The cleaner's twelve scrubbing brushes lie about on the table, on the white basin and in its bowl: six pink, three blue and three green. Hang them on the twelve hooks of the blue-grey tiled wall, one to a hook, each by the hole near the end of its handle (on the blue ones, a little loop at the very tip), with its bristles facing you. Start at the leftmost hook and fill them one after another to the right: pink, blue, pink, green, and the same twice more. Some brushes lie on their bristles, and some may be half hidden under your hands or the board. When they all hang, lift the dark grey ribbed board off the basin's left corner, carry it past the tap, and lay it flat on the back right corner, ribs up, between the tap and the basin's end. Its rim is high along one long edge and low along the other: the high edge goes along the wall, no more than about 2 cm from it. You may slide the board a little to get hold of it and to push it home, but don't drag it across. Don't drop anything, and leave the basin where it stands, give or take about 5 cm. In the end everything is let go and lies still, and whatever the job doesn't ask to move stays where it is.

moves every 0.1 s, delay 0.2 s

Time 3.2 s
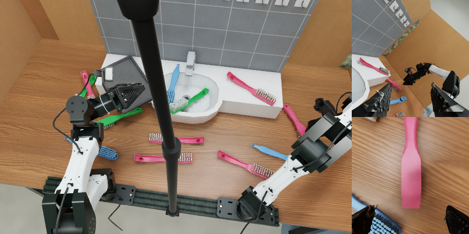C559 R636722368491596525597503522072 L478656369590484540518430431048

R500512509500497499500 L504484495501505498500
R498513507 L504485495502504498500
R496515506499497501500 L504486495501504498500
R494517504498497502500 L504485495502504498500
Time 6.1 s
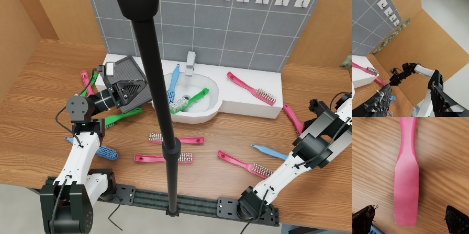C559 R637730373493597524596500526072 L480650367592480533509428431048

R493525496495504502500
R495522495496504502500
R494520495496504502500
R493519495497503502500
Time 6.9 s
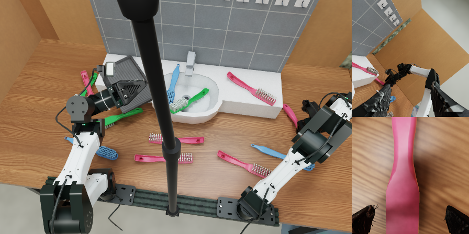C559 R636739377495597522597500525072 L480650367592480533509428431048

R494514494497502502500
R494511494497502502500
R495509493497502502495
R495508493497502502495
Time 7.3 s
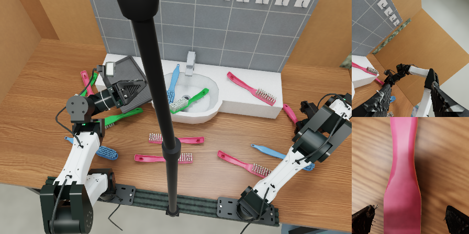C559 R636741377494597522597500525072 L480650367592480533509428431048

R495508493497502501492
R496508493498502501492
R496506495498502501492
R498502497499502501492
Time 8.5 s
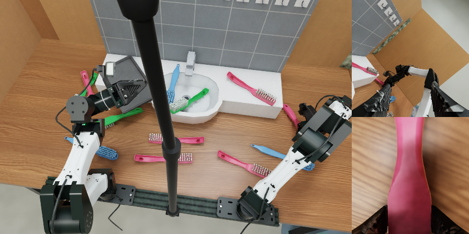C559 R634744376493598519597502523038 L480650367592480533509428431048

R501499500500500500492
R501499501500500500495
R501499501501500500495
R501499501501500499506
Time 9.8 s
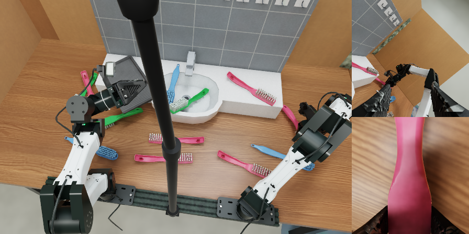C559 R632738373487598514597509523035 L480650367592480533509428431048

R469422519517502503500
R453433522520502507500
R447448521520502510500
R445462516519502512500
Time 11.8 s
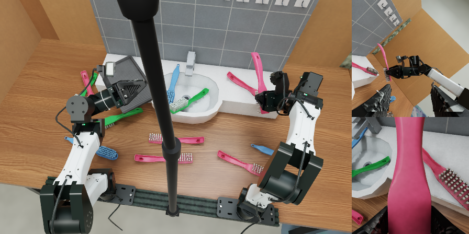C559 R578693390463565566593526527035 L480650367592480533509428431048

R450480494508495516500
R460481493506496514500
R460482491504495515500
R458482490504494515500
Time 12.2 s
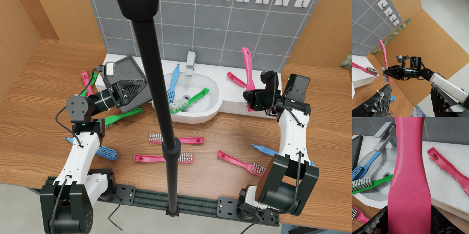C559 R565689390454555570589534532035 L480650367592480533509428431048

R452481487505492516500
R463483488503493514500
R464484485501492515500
R461484484501490515500
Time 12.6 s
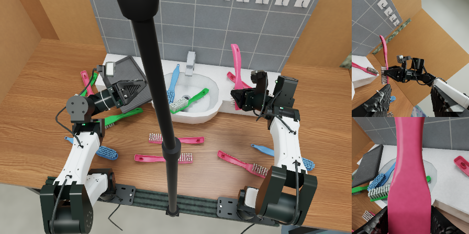C559 R553685389444544570582542539035 L480650367592480533509428431048

R455482480502488516500
R455480477501486516500
R456481474499485517500
R462483475498486515500
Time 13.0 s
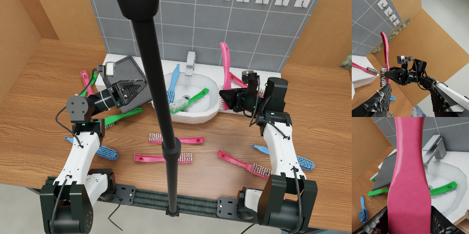C559 R541681386433534566572551548035 L480650367592480533509428431048

R463484473497485515500
R462483472498484515500
R466485474498485513500
R466487472496484514500
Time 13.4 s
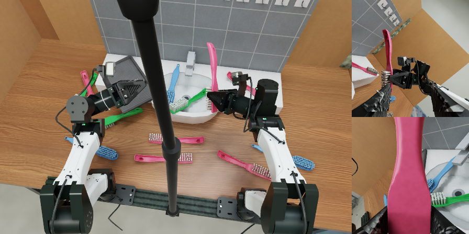C559 R528676381420523556557559557035 L480650367592480533509428431048

R465486471496483514500
R468488473495485513500
R468489473494485512500
R467490473493484513500
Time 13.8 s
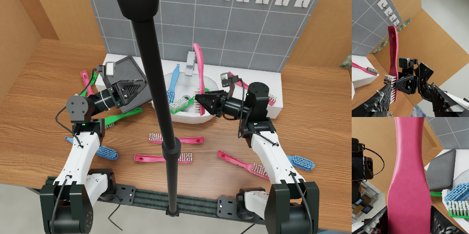C559 R516671375410510542538564567035 L480650367592480533509428431048

R470493476492486511500
R472498479489486510500
R475498482490488509500
R477498484491489508500
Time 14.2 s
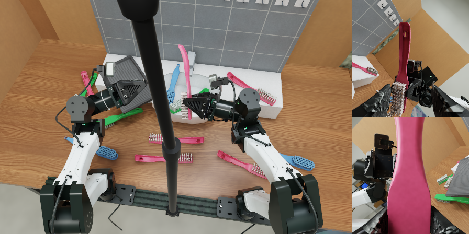C559 R505666367404497527518566573035 L480650367592480533509428431048

R481500486491491506500
R487502491493494504500
R490501493494495503500
R491501494496496503500
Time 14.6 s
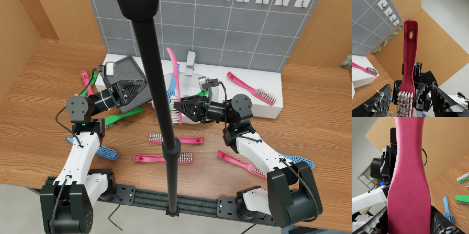C559 R497664362402490515504570571035 L480650367592480533509428431048

R490500494497496503500
R491500494497496503500
R492500495497497503500
R492500495497497503500
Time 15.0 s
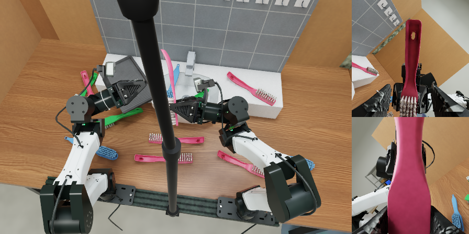C559 R494663360401486510497571570035 L480650367592480533509428431048

R492500496497498503500
R494501498497499502500
R497501500
hold
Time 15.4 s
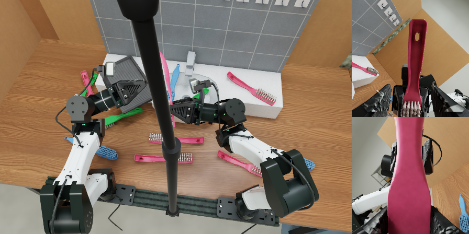C559 R491662358401484505492572569035 L480650367592480533509428431048

hold
hold
hold
hold
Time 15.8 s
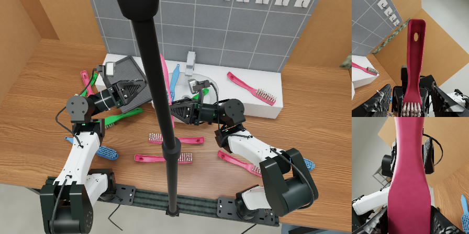C559 R491663358402483505491572568035 L480650367592480533509428431048

hold
hold
hold
hold
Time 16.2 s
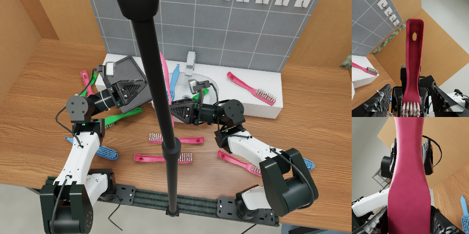C559 R491663359402483507492573568035 L480650367592480533509428431048

L510498500
L520496501501500498500
L526492503504498498500
L524489508506495498500
L519489511506493498500
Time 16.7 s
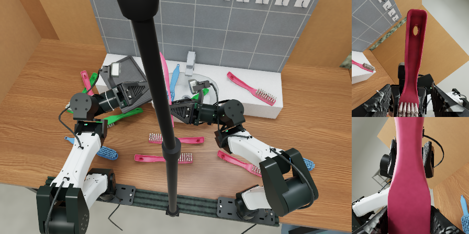C559 R491663359402483507492573568035 L485651366593481530506425434048

L515491512505493499500
L510496513503494499500
L508497512502495500500
L508498511501496500500
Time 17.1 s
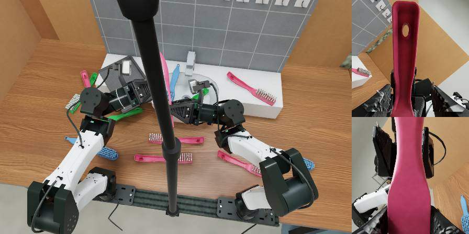C559 R491663359402483507492573568035 L492648366593478531506428431048

L509497509501497500500
L509498509
L508499509
L508499509
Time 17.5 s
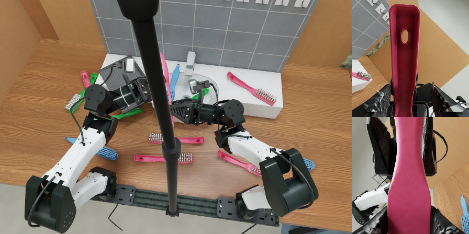C559 R491663359402483507492573568035 L495647368592477532507429430048

L506500507
L503501506
L502502505
L502502505
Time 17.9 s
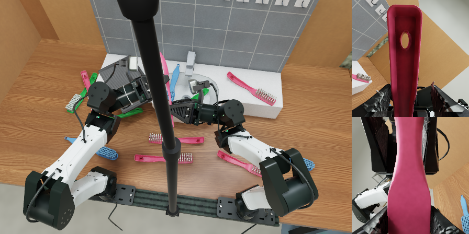C559 R491663359402483507492573568035 L497646369592477533507429430048

L502502504
L502502504
L501501503
L500501502
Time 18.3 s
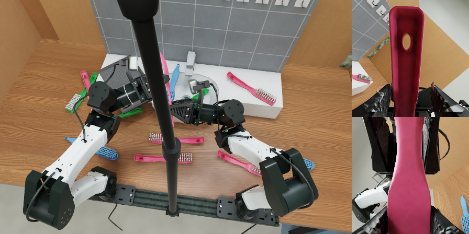C559 R491663359402483507492573568035 L497647370592478533508429430048

hold
hold
hold
L500500500500500500495
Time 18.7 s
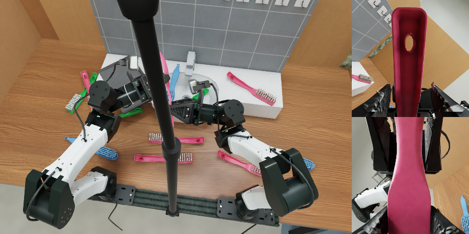C559 R491663359402483507492573568035 L498647370591478534509429430048

L500500500500500500495
L500500500500500500492
L500500500500500500492
L500500500500500500492
L500500500500500500492
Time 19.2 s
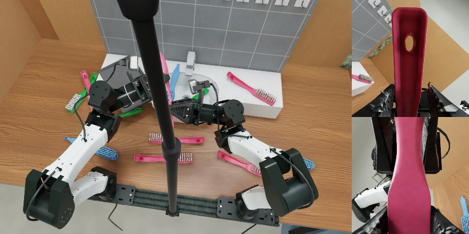C559 R491663359402483507492573568035 L498647370591478534509429430038

L500500500500500500492
L500500500500500500492
L500499499501501500492
L500499499501501500492
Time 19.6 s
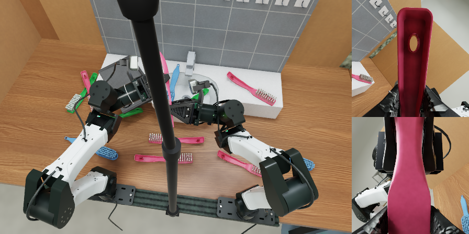C559 R491662358402483507492572568035 L498647371591478535509428431027

L500499499501501500495
L500499499501501500495
R500500500500500500522 L500499499501501500506
R500500500499500500522 L501499499
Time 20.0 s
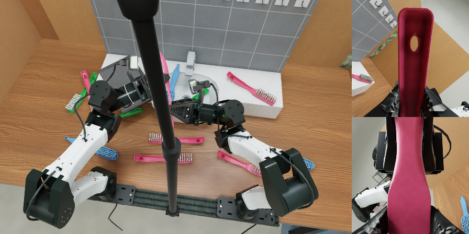C559 R491662358402483507492572569035 L498647371591478535509428431026

R500501500499500500512
hold
hold
hold
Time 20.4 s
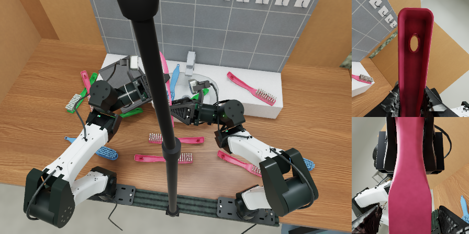C559 R491663358402483507492573568057 L498647371591478534509429430026

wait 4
R515502499 L493501506501496502500
R529505499501501499500 L487502513502492504500
R541507499501505496500 L480503521504489506500
R544505498501509493500 L476502524506487507500
R535498493504508494500 L480502519505489506500
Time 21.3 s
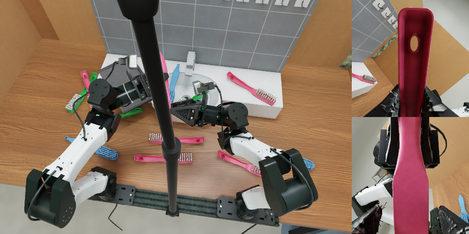C559 R496665359402484509494574567057 L496647373591480537513429430026

R530495494510511492500 L479505522505488507500
R529498497510514489500 L475506528505485509500
R533496499514518487500 L470507533506483510500
R534489500520519486500 L469506534508482511500
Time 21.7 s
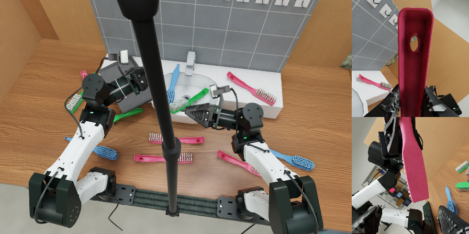C559 R508669359402494521508580559057 L489648381586483548527434430026

R534485504522520485500 L468506534508481511500
R534481507523521483500 L467506535508480511500
R535481508522521482500 L465506537508479511500
R536482509521521482500 L465506538507479511500
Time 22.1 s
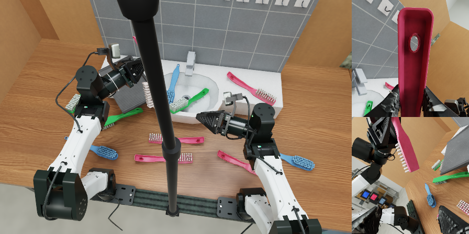C559 R519674358408508538530579554057 L480649391578488561545443431026

R536483509519521481500 L464507538506478511500
R536484508517521481500 L463507537506478511500
R537484508516522480500 L462506537507478511500
R538485507515522480500 L461507537507478511500
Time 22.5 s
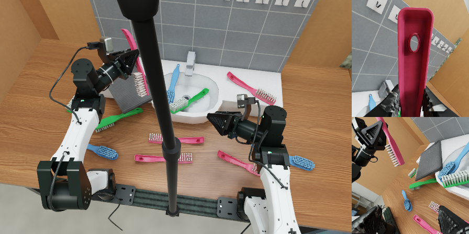C559 R530674359421519558553568550057 L470651402567491574563454437026

R539486507513522480500 L461506537507477511500
R539486507512522481500 L460504536507477511500
R539486506512522481500 L460503536507477511500
R540488505510523481500 L459504535507477511500
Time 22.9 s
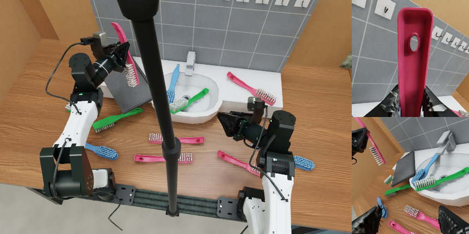C559 R541675360439527575574554541057 L460653414553492585578466448026

R541488504509524481500 L459505535506477511500
R542488504508524481500 L458506535506476510500
R543488503508524481500 L457505534506476510500
R543489502507525481500 L456506534506476510500
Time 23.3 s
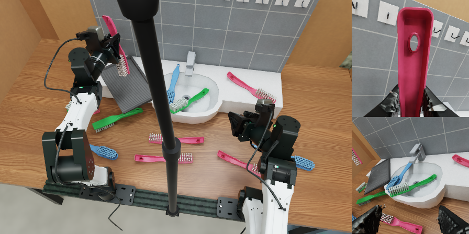C559 R552675361461531587588539526057 L450654425537489592590479462026

R543491501506525481500 L457504535505477510500
R544493501506525482500 L459503536504477510500
R542495501505524483500 L466497536504480509500
R536498500504521485500 L472494533503483507500
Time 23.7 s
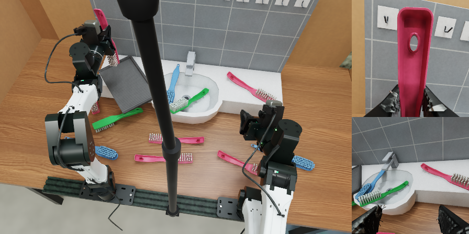C559 R564674361487531594597523506057 L440655437519485597597491479026

R531499499503518487500 L478493528503486505500
R522497498502513490500 L484496517501490503500
R518496498502510492500 L490497514500493502500
R515494498503509492500 L495496513499495501500
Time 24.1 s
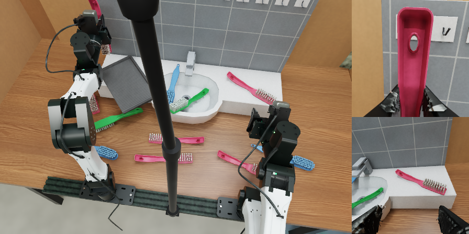C559 R574674362509529595599511488057 L433652448507481598600499493026

R514495498503508493500 L496498514498496500500
R512495498502507494500 L497501513498497500500
R511494498502506494500 L499503511498498499500
R508494498503505495500 L500505509497498499500
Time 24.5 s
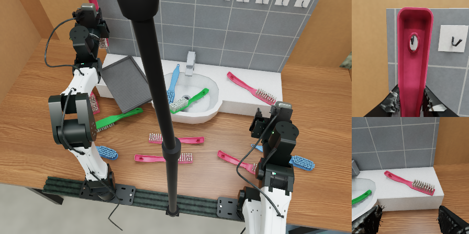C559 R578675362518528594598506480057 L431648451504479598600500496026

R506495498502503496500 L500507506497498499500
R504495498502502497500 L499507504497498499500
R503494498502502497500 L499508504497498499500
R503494498502502498500 L499508504497498499500
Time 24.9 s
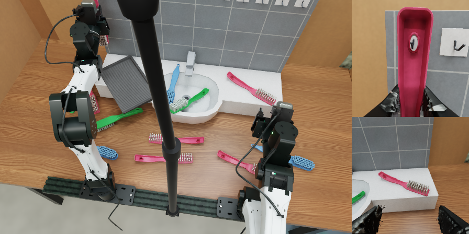C559 R579675361522528594597504476057 L431647453504479598600501496026

R503494498502501498500 L499508504
R502494499 L499507503
R501495499 L499504504
R501497499 L500500506
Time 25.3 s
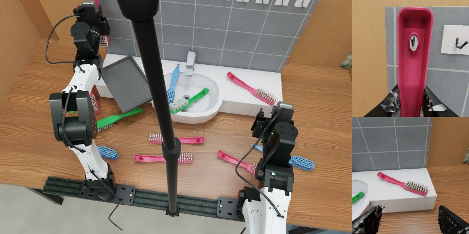C559 R580674361523527594597502476057 L431648454503481598600500497026

R501497499 L501498508
R501498500 L502498506
L501499503
hold
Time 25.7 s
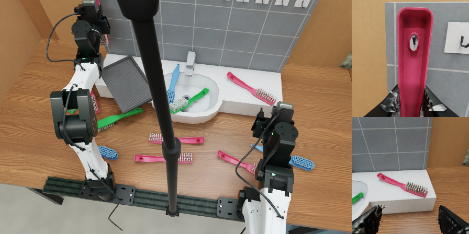C559 R580674361523526594597502476057 L431649456502482598600500498026

hold
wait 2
L500500503501500501500
L500499506501500503500
L500498506501500503500
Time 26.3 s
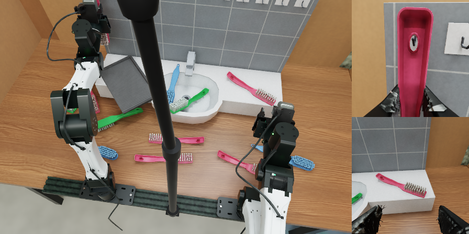C559 R580673361524526594597502475057 L431648456502482598600500498026

L500497506502500503500
L500496506502500503500
L500497506
L500498506
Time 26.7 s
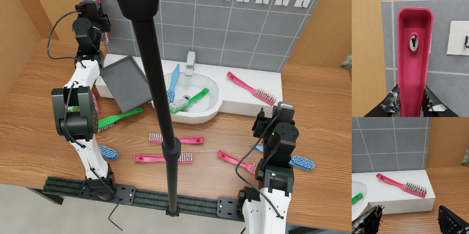C559 R580673361524526594597502475057 L431648459502481598600502499026

L501500507
L501501506
L501502506
L502502506
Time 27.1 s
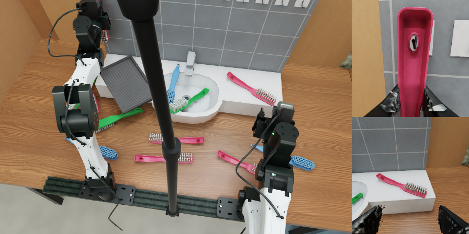C559 R580673361523526594597502475057 L431648461502481598600503499026

L502501505
L502502506
L502501506501501500500
L502501506
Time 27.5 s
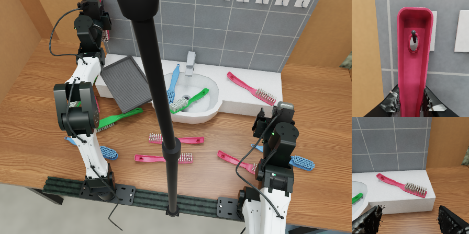C559 R580673361523526594597502475057 L431650463502482598600503499026

L502499503
L501499501
hold
hold
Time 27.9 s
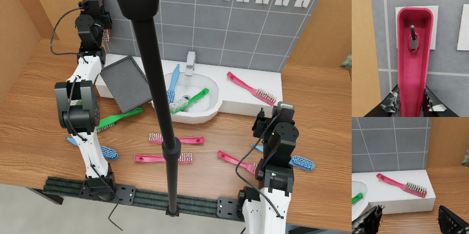C559 R580673361523526594597502475057 L431651465502482598600503498026

hold
hold
hold
hold
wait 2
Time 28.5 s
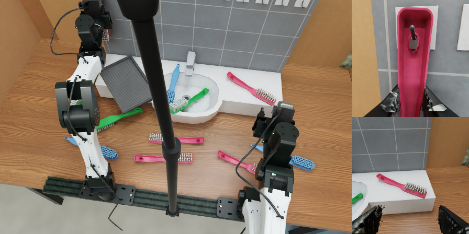C559 R580673361523526594597502475057 L431651465502481598600503498026

hold
L501500500500500500518
L500500500500500500518
L500500500499500500510
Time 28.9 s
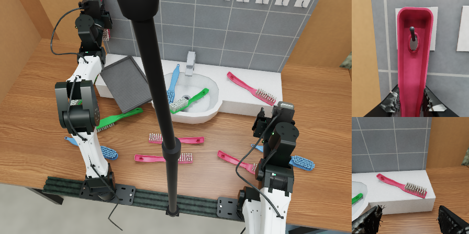C559 R580673361523526594597502475057 L431650465502481598600503499030

hold
hold
hold
L500502500
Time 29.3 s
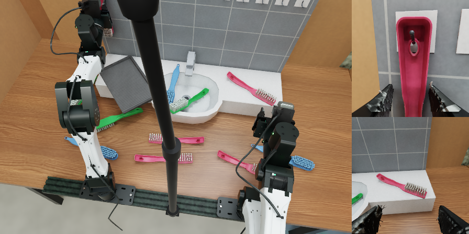C559 R580673361523526594597502475057 L431650465502480598600503499043

hold
hold
hold
hold
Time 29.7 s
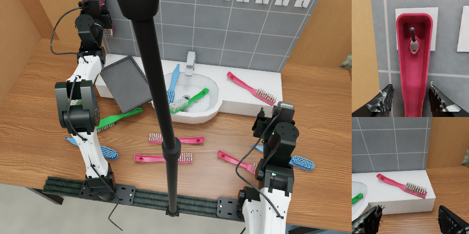C559 R580673361523526594597502475057 L431650465502481598600503498043

hold
L499500485
L497500470
L504505459495501501494
L513502455491502501494
L515501462491502501500
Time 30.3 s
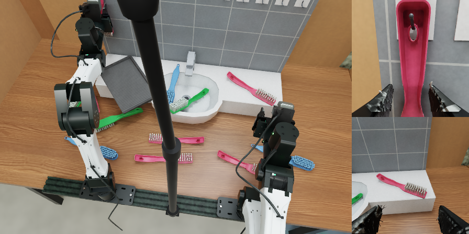C559 R580673361523526594597502475057 L432653461502485599600503498042

L523508470488503502500
L530520477483503502500
L523519484486502502500
L522514483487501503500
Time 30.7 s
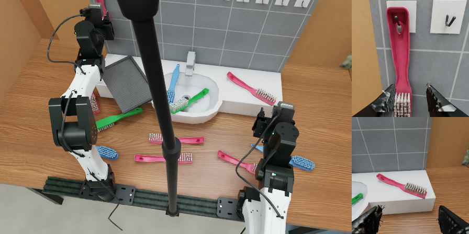C559 R580673361523526594597502475057 L437655450505499600600503495038

L523515481485500503500
L518504484490499503500
L520495485492500502500
L521495483489499502500
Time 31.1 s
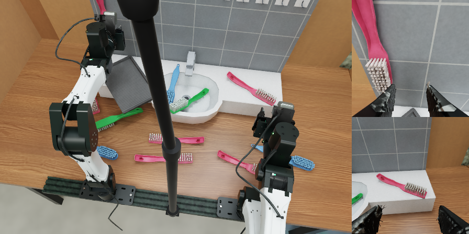C559 R580673361523526594597502475057 L447667445509523597599503490038

L517493486493499502500
L520493487493499501500
L521500485488499501500
L517498489491499500500
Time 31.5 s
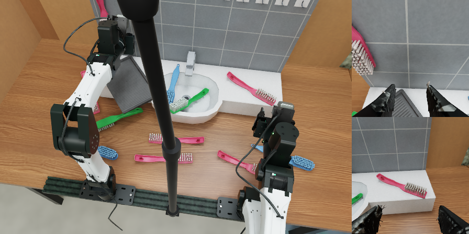C559 R580673361523526594597502475057 L456671440511539591599504486038

L519502491490499500500
L522514490485498500500
L519515494488498500500
L521516494487499500500
